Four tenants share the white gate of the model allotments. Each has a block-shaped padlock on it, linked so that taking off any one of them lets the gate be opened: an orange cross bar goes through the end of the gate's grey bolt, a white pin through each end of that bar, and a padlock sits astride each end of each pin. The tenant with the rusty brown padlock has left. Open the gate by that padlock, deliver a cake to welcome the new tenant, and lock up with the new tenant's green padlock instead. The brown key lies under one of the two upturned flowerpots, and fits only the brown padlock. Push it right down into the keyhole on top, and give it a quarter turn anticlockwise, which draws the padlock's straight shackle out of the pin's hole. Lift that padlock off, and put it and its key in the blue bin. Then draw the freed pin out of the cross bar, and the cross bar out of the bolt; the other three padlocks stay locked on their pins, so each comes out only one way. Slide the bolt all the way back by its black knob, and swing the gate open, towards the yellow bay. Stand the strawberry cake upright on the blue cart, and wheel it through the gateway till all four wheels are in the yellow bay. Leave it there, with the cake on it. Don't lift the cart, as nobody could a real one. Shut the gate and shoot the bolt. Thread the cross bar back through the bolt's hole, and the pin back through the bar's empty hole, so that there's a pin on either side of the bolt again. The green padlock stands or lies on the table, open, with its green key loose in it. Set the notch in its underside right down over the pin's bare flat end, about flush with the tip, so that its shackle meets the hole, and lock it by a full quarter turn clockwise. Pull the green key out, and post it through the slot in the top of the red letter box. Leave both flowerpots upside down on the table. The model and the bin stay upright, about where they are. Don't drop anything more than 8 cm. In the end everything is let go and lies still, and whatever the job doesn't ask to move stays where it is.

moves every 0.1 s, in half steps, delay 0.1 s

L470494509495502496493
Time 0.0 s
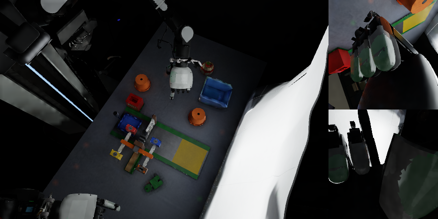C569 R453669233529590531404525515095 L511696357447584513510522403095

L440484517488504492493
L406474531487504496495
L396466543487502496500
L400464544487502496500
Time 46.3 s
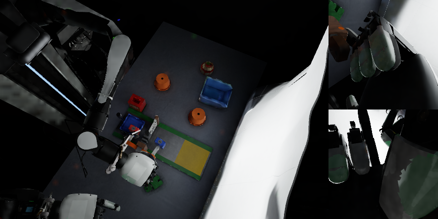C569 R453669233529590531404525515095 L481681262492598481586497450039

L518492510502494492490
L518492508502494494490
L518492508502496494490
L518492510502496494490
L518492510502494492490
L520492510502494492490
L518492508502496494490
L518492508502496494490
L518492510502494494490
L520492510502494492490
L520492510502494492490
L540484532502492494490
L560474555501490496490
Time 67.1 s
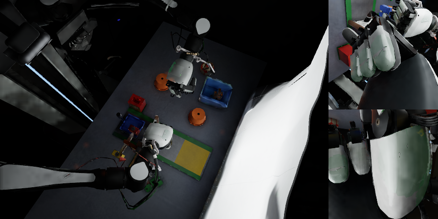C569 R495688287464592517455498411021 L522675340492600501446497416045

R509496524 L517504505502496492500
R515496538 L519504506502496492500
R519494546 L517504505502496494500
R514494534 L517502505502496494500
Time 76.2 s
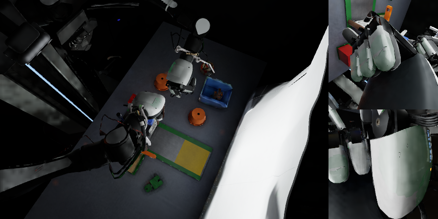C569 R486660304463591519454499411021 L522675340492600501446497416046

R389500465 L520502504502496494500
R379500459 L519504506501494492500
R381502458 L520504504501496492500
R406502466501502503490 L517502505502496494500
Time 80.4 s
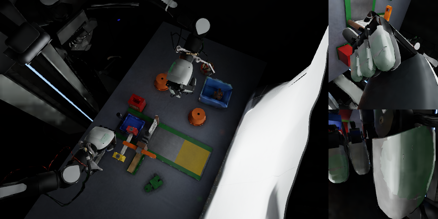C569 R438704289461590520452498412030 L522675340492600501446496416046

R501498496498500499505 L519504506502496492500
R501498496500500500505 L519502506502496494500
R503470499500500500505 L520502504500496494500
R503444499500500500505 L520502504501494492500
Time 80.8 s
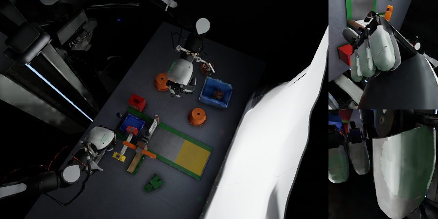C569 R438704289460590519453497412031 L522675340492600502446497416046

R520422496503500497505 L518502504502494492500
R535414490503498499500 L517502505502496494500
R548410488503496499500 L517502505502496494500
R556408488505496497500 L518504504502496494500
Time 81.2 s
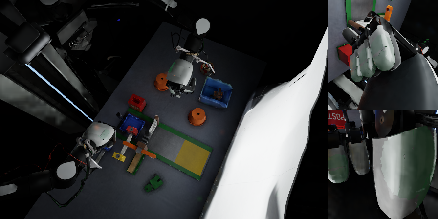C569 R442690289458588520454498411031 L522675340492600502446497416046

R558436489 L520504504501496492500
R556466490503496499500 L520502504501496492500
R556488490 L517502505502494494500
R559496492499496502500 L517502505502494494500
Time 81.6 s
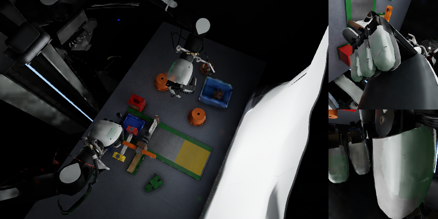C569 R452679287457588521456500410032 L522675340492600501446497416046

R566498491 L517502505502496494500
R568498492502496501500 L518502504502496494500
R571502493501496503500 L520504504502496492500
R574504492501496503500 L520502504501496492500
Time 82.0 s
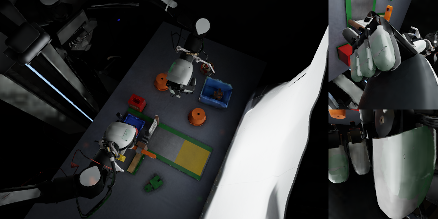C569 R463679286456587520458499409032 L522675340491600502446497416046

R554520496 L520502504500496494500
R532534498 L517502505502496494500
R509526497 L519502506502494492500
R501510496 L518504504501496492500
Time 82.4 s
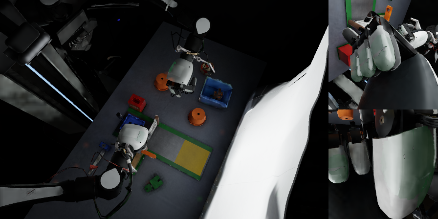C569 R472683285455587520460500408032 L522675340492600502446497416046

R501498496 L518502504500496494500
R502496494 L517502505502496494500
R502496494 L517502505502496494500
R501498496 L519504506502496494500
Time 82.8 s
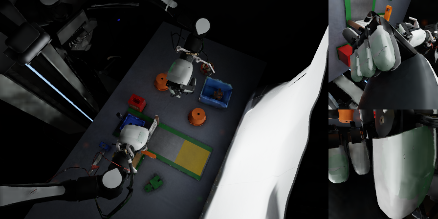C569 R472684285455587520460500408032 L522675340492600501445497416046

R501498496 L519504506502494494500
R501496496 L520502504502494492500
R501496496 L517502505502496492500
R501496496 L517504505502496494500
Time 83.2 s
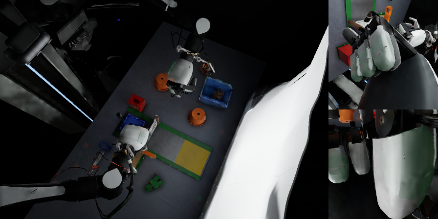C569 R472684285455587520460500408032 L522675340492600502446497416046

R501496496 L518502504500496494500
R501496496 L518502504501496492500
R501496496 L520502504502496492500
R501498496 L519504506502496494500
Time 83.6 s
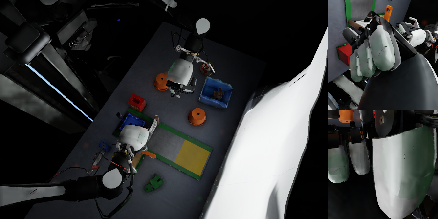C569 R472684285455587520460500408032 L522675340492600501446497416046

R501498496 L518504504502496494500
L517502505502494494500
L518502504501496492500
L517502505501496492500
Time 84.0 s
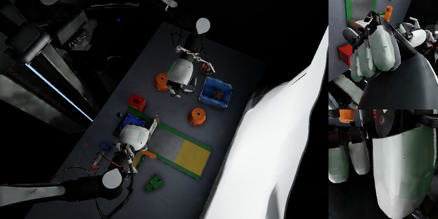C569 R472684285455587520460500408032 L522675340492600502446497416046

L517504505502496494500
L518504504502496494500
L518504504502496494500
L519502506502494494500
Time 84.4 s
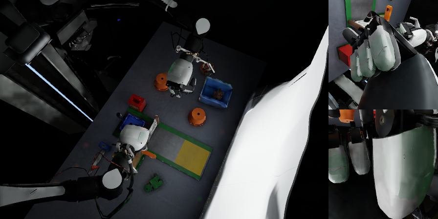C569 R472684285455587520460500408032 L522675340492600501445497416046

L519502506502494494500
L519502506501496492500
L518502504501496492500
L518504504502496494500
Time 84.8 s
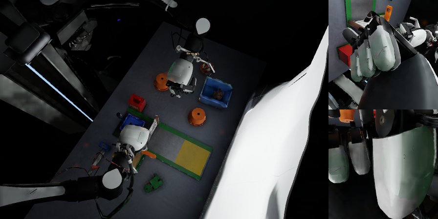C569 R472684285455587520460500408032 L522675340492600501445497416046

L517504505502496494500
L517504505502496494500
L517502505502494494500
L519502506502494492500
L519502506502496492500
L517504505502496494500
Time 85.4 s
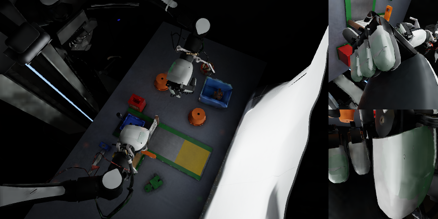C569 R472684285455587520460500408032 L522675340492600502446497416046

L518502504500496494500
L518502504500496494500
L519502506502496494500
L519504506502496492500
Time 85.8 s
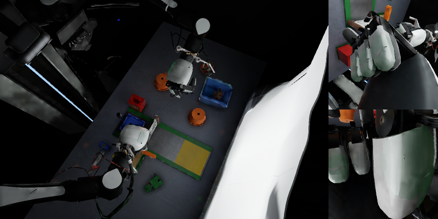C569 R472684285455587520460500408032 L522675340492600501446496416046

L519504506502494492500
L519504506502494494500
L519502506502496494500
L517504505502496492500
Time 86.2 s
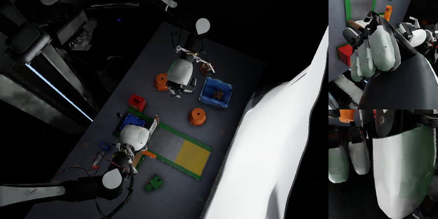C569 R472684285455587520460500408032 L522675340492600501446497416046

L518504504501496492500
L517502505502496494500
R500522500500500500493 L519504506502496494500
R500544500500500500493 L520504504502496492500
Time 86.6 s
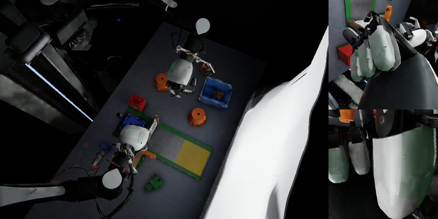C569 R473684285455587520460501409032 L522675340492600501446497416046

R497558497 L519504506502494492500
R498558499 L518502504500496494500
R501534503 L517502505502496494500
R501514503 L517502505502496494500
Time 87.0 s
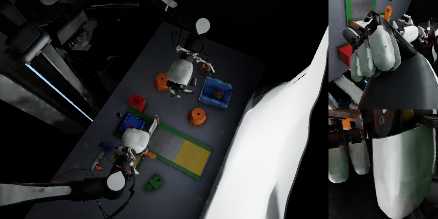C569 R472693284455587520460500409031 L522675340492600501446497416046

R499504502 L519504506502494492500
L519504506502494492500
L519502506500496494500
L517502505500496494500
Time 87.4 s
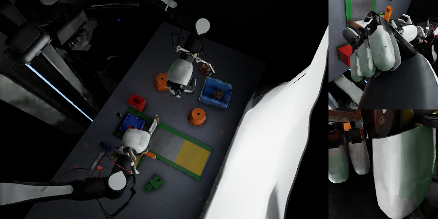C569 R473694285455587520459500409031 L522675340492600501446497416046

L518504504502496494500
L519504506502496492500
L519504506502496492500
L519502506502496494500
L517502505502496494500
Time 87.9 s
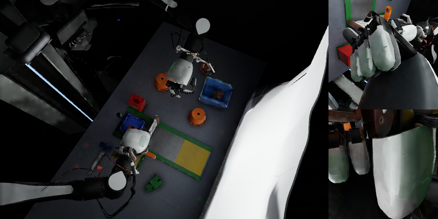C569 R473694285455587521459501409031 L522675340492600501446497416046

L520504504502494492500
L520504504502494492500
L517504505502496494500
L517502505502496494500
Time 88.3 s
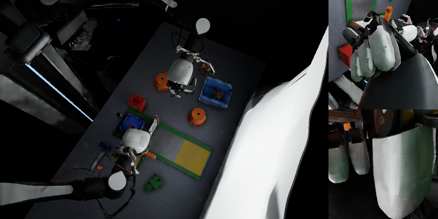C569 R473694285455587521459501409031 L522675340492600502446497416046

R500500500500500500472 L517502505500496494500
R500500500500500500472 L518502504501496492500
R502498501500500500485 L518502504502496492500
R501498503500500500490 L517504505502496494500
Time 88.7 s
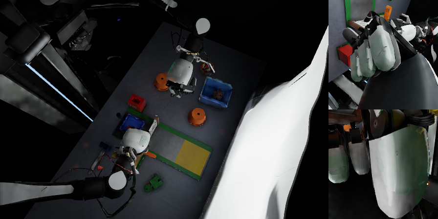C569 R473694285455587520459500409015 L522675340492600501446497416046

R500498500500500500490 L517502505502496494500
R500500500500500500490 L519502506502494494500
R502496501502504507490 L520502504500494494500
R503490503507510513490 L519504506501496492500
R504492501504506508490 L517504505502496492500
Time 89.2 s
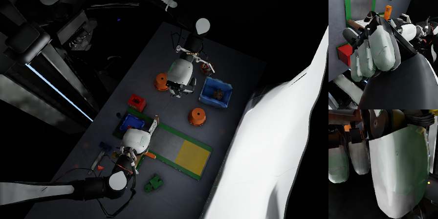C569 R472694285453585522457500410014 L522675339492600501446496416046

R503496499 L517504505502496494500
R494496506 L517502505502496494500
R484496510 L519504506502496494500
R474496515 L519504506502496492500
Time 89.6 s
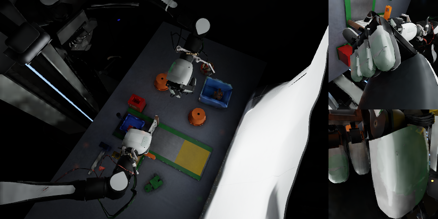C569 R472694285452584523456499410014 L522675340492600501446496416046

R469494518 L519502506502494492500
R479494512 L520502504502494494500
R492494506 L518502504502496494500
R499496502 L518504504502496492500
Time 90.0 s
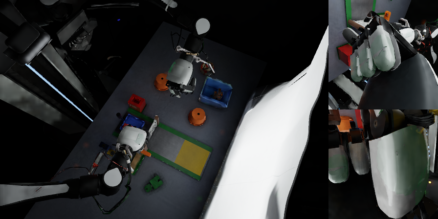C569 R468694287451584522457499410014 L522675340491600502446497416046

R502496501 L519502506501496492500
R502496501 L517502505500496494500
R502496501 L517502505502496494500
R501496503 L518502504502496494500
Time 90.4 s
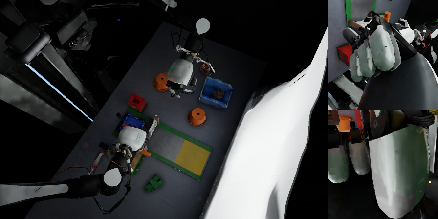C569 R467694287451584522457499410014 L522675340492600501446497416046

R501496503 L518504504502496494500
L519504506502494492500
L520504504502494492500
L519502506502496494500
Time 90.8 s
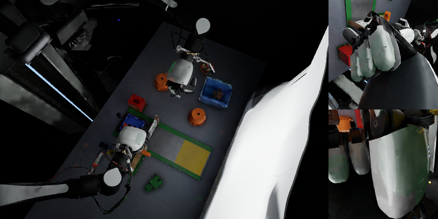C569 R467694287451584522457499410014 L522675340492600502446497416046

L517502505502496494500
L517502505501496492500
L518502504501496492500
L517502505502496494500
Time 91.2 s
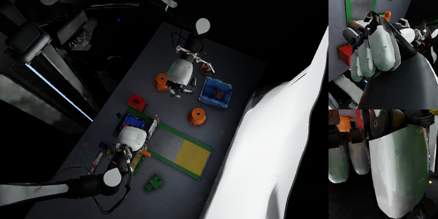C569 R468694287451584523456499410014 L522675340492600502446497416046

L519504506502496494500
L520504504502496494500
L520502504502494494500
L518502504501494492500
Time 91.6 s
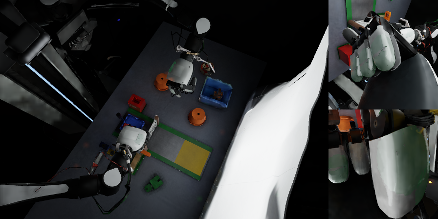C569 R468694287451584523456499410014 L522675340492600502446497416046

L518504504501496492500
L517504505502496494500
L517502505502496494500
L519502506502496492500
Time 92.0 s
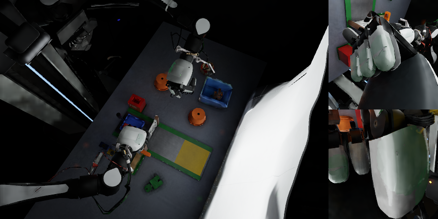C569 R468694287451584523456499410014 L522675339492600501446497416046

L519502506502496494500
L517504505502496494500
L518504504502494494500
L518502504502494492500
L520502504501496492500
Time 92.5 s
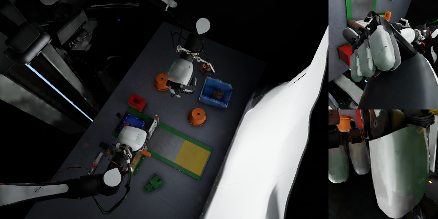C569 R468694287451584523456499410014 L522675340492600502446497416046

L517502505500496494500
L517504505502496494500
L517502505502496494500
L519504506502496492500
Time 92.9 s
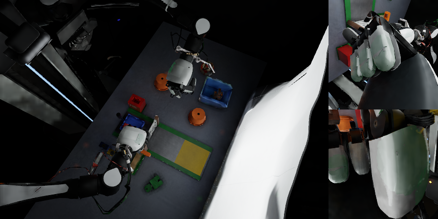C569 R468694287451584523456499410014 L522675339492600501446496416046

L519502506502496492500
L519504506502496494500
L519502506502494494500
L520502504502494494500
L518502504501496492500
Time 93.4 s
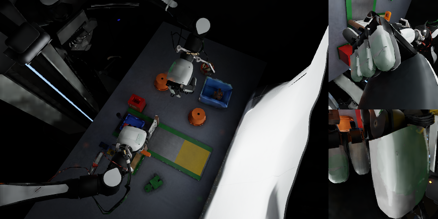C569 R468694287451584523456499410014 L522675340492600502446497416046

L518502504501496492500
L517504505502496494500
L517504505502496494500
L518502504502496494500
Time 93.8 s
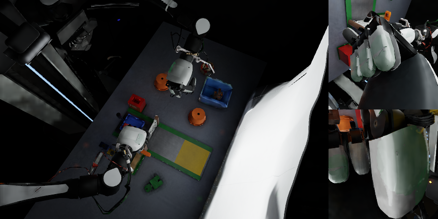C569 R468694287451584523456499410014 L522675340492600502446497416046

R490500505 L520502504500494494500
R481500509 L519502506501494492500
R465498516 L519502506502496492500
R455498523 L517504505502496494500
R465500516 L517504505502496494500
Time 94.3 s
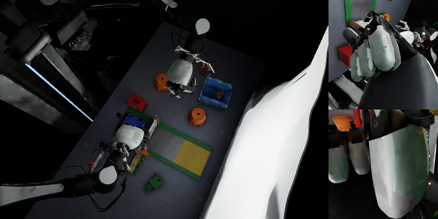C569 R465693289452585523455499411014 L522675339492600501446497416046

R481502507 L519502506502496494500
R486504506 L519502506502496492500
R487504507 L520504504502494492500
R488502505 L520502504500494494500
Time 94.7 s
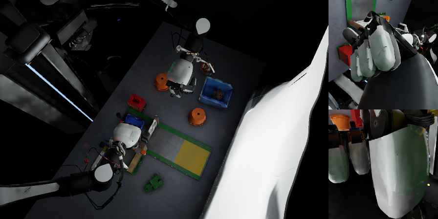C569 R463693290453585523455499411014 L522675340492600502446497416046

R488504505 L517502505500496494500
R488504505 L517502505502496494500
R488504505 L519504506502496492500
R487504507 L519504506502496492500
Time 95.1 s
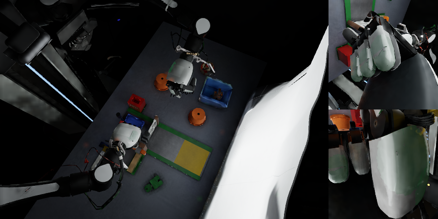C569 R463693290453585523455499411014 L522675339492600501446496416046

R488504505 L517504505502496494500
R488502505 L517504505502496494500
R488502505 L519502506502496492500
R490502505 L519502506502494492500
R490502505 L519504506502494494500
R488502505 L518502504500496494500
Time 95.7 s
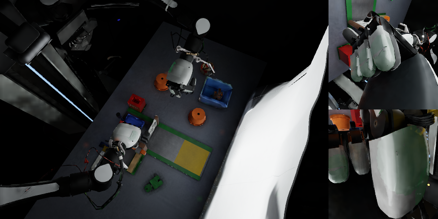C569 R463693290453585523455499411014 L522675340492600502446497416046

R488504505 L518502504500496494500
R488504505 L519502506502496492500
R490502505 L519504506502496492500
R490502505 L519504506502496494500
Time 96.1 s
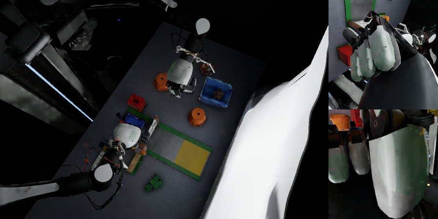C569 R463693290453585523455499411014 L522675340492600501446497416046

R488502505 L517502505502494494500
R488504505 L520502504501494492500
R488504505 L520502504501496492500
R490502505 L517502505502496494500
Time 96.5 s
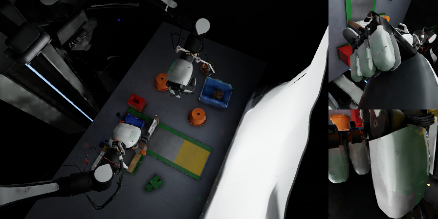C569 R463693290453585523455499411014 L522675340492600501446497416046

R490502505 L517504505502496494500
R488502505 L518504504502496494500
R485502508 L520502504502496494500
R480502510498496499490 L519502506502496492500
R472502514 L517504505502496492500
R470502516 L517502505500494494500
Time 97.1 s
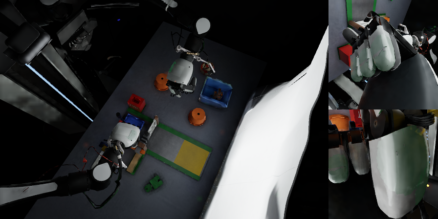C569 R462693290454586522455499411014 L522675340492600502446497416046

R480502510 L518502504500496494500
R486502506 L518502504502496494500
R490504505 L517504505502496492500
R490504505 L519504506502496492500
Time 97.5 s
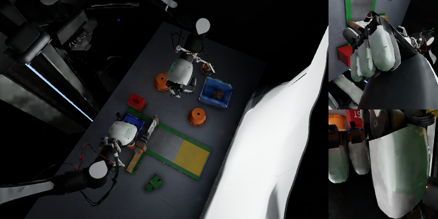C569 R460693292454586522456499410014 L522675340492600501446496416046

R490502505 L519504506502494494500
R492502506 L520504504502496494500
R492504506 L519502506502496492500
R492504506 L519502506501494492500
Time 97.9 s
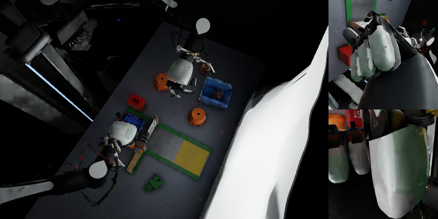C569 R460693292454586522456499410014 L522675340492600502446497416046

R491502503 L519502506500494494500
R491502503 L517502505502496494500
R491504503 L517504505502496492500
R492504506 L519504506502496492500
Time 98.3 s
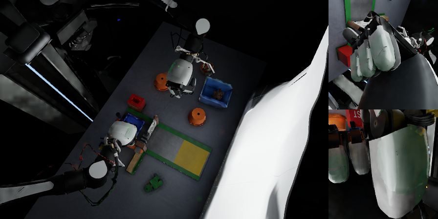C569 R460693292454586522456499410014 L522675339492600501446496416046

R492504506 L519504506502496494500
R492502504 L520504504502496494500
R491504503 L520502504502496494500
R491504503 L518502504501496492500
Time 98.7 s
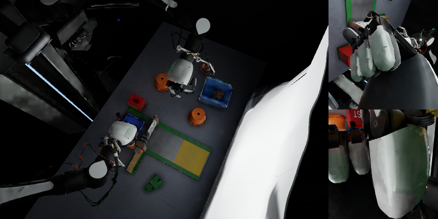C569 R460693292454586522456499410014 L522675340492600501446497416046

R492502504 L517504505502496492500
R492502504 L517504505502494494500
R492504504 L517502505502496494500
R491504503 L517502505502496494500
